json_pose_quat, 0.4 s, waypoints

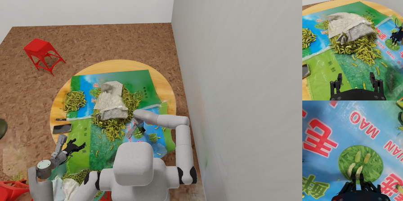R 408 4 15, -1 0 -100, 72 69 0, 10. L 258 418 243, 73 -35 -59, -41 -91 2, 70. Camera -83 -47 1302, 52 -3 -85, -6 -100 0
{"right": {"position": [0.408, 0.004, 0.015], "rotation": [0.003, -0.393, -0.919, 0.000], "gripper": 0.010}, "left": {"position": [0.258, 0.418, 0.243], "rotation": [0.107, 0.872, -0.183, 0.442], "gripper": 0.070}}

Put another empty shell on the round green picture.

{"right": {"position": [0.409, 0.005, 0.015], "rotation": [-0.001, -0.397, -0.918, -0.002], "gripper": 0.021}}
